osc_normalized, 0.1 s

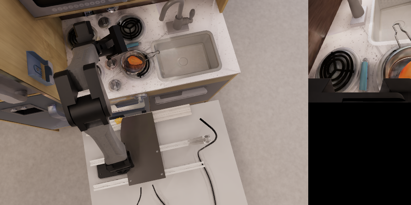R 462 -66 85, 36 -73 -58, -92 -16 -37, 24. Camera 24 -116 901, 21 -4 -98, -20 -98 0

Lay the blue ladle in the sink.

[0.001, -0.002, -0.002, 0.000, 0.000, 0.000, 0.40]
